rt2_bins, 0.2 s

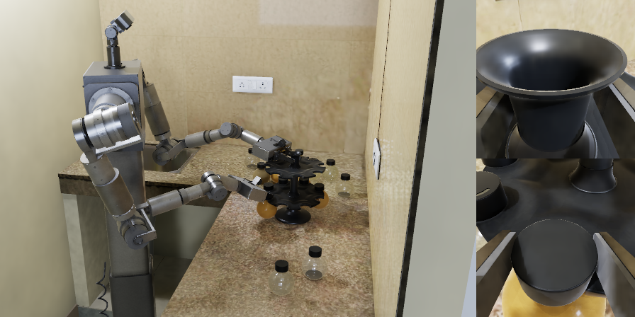R 537 37 117, 78 45 -44, 48 -88 -4, 40. L 651 55 249, 64 -75 -16, -76 -65 -1, 38. Camera 178 -1766 933, 13 93 -34, 99 -14 0

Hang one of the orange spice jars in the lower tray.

0 128 130 128 127 127 126 141 128 128 128 128 128 128 145
